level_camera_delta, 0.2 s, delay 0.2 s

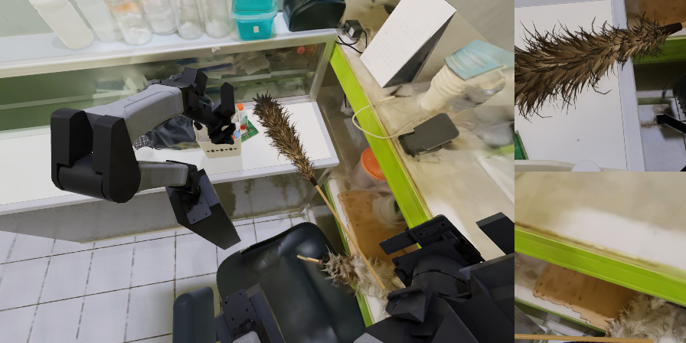R 280 395 10, 67 65 36, 47 0 -88, 74. L -93 561 411, 70 70 12, 11 6 -99, 52. Camera 778, 0 90 44, 100 0 0

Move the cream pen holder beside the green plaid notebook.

R500500500500500500500 L498555483496506495461
